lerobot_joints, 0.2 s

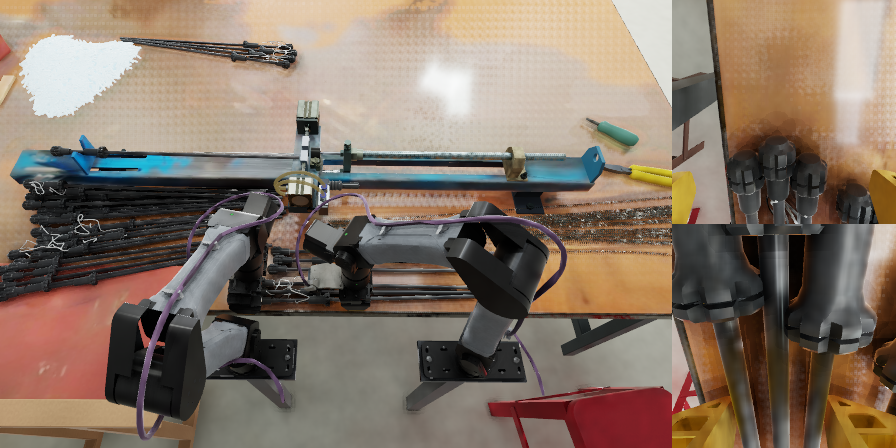R joints 60 98 55 -48 1 -31, 141 5 12, 1 -2 -100, 100 0 1, 41. L joints -12 63 36 -64 -10 -102, 141 229 53, 1 17 -99, 100 1 1, 85. Camera -173 40 854, 50 1 -87, 1 -100 0
{"right_j1.pos": 59.8, "right_j2.pos": 98.2, "right_j3.pos": 55.3, "right_j4.pos": -47.9, "right_j5.pos": 1.0, "right_j6.pos": -30.5, "right_grip.pos": 44, "left_j1.pos": -12.0, "left_j2.pos": 62.5, "left_j3.pos": 35.5, "left_j4.pos": -64.4, "left_j5.pos": -9.7, "left_j6.pos": -102.5, "left_grip.pos": 91}

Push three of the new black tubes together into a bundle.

{"right_j1.pos": 60.1, "right_j2.pos": 99.4, "right_j3.pos": 57.1, "right_j4.pos": -48.2, "right_j5.pos": 0.2, "right_j6.pos": -29.8, "right_grip.pos": 58, "left_j1.pos": -12.0, "left_j2.pos": 62.5, "left_j3.pos": 35.5, "left_j4.pos": -64.4, "left_j5.pos": -9.7, "left_j6.pos": -102.5, "left_grip.pos": 91}
